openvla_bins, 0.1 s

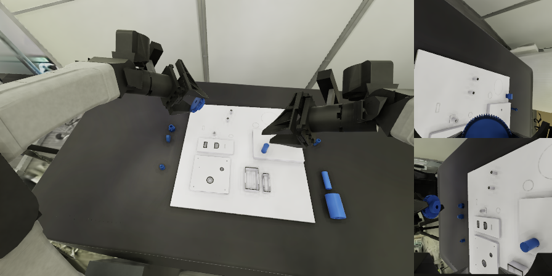R 160 -3 440, -67 -1 74, 65 48 59, 41. L -26 -97 497, 71 -5 70, 61 -46 -65, 59. Camera 512, -4 -53 -84

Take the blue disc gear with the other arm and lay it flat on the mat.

129 131 129 130 138 117 142 122 127 132 132 118 137 164
